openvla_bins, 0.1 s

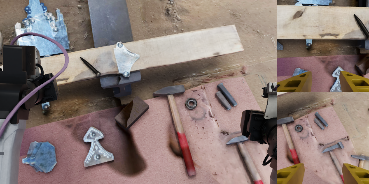R 288 65 783, 6 -19 98, 99 10 -4, 47. L -243 -11 837, -4 -11 99, 97 -24 1, 34. Camera 1063, 0 -31 -95

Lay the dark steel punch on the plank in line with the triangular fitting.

128 128 128 128 128 128 130 123 131 125 130 128 135 91
